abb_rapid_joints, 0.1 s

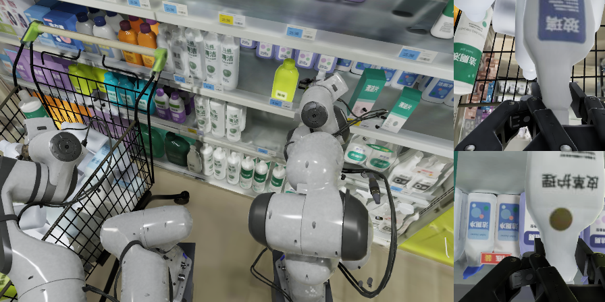R joints -38 -41 28 -161 -24 192 38, 520 -303 458, 87 -29 -39, 30 95 -4, 38. L joints 12 -76 44 -162 86 129 -66, 202 648 426, 35 75 -56, -93 35 -10, 38. Camera -311 16 1141, 60 1 -80, 2 -100 0
T_ROB_R: MoveAbsJ [-37.8,-41.1,27.8,-160.7,-23.9,191.7,37.5], vmax, fine, tool0;
T_ROB_R: g_MoveTo 38.1;
T_ROB_L: MoveAbsJ [11.9,-76.1,43.7,-161.9,86.4,129.2,-65.6], vmax, fine, tool0;
T_ROB_L: g_MoveTo 37.6;

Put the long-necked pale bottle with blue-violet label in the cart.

T_ROB_R: MoveAbsJ [-40.3,-40.6,28.4,-161.1,-23.4,193.7,38.1], vmax, fine, tool0;
T_ROB_R: g_MoveTo 0.4;
T_ROB_L: MoveAbsJ [11.8,-76.8,44.2,-162.4,86.4,130.2,-66.4], vmax, fine, tool0;
T_ROB_L: g_MoveTo 0.2;
